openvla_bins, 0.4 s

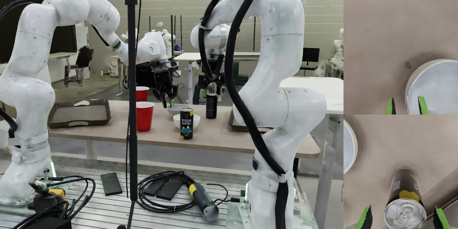R 187 -91 1444, 0 96 27, 84 -15 52, 80. L -16 -46 1483, 21 96 16, 86 -10 -50, 32. Camera 429, 0 -96 -28

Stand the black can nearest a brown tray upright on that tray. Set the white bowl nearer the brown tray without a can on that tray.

129 137 130 128 129 128 120 130 136 130 128 128 129 0
